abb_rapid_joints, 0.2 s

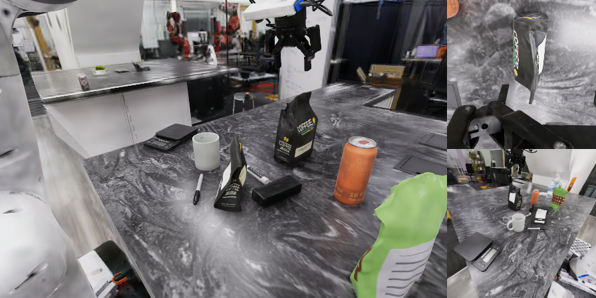R joints -6 8 1 -85 -2 105 2, 650 -70 282, 20 -5 -98, 14 99 -2, 89. Camera 27 -371 386, 66 60 -46, 66 -75 -3
MoveAbsJ [-6.2,8.1,0.6,-84.7,-2.0,104.5,1.7], vmax, fine, tool0;
g_MoveTo 89.2;

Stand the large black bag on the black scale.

MoveAbsJ [-7.3,11.0,0.4,-80.9,0.4,102.1,-1.9], vmax, fine, tool0;
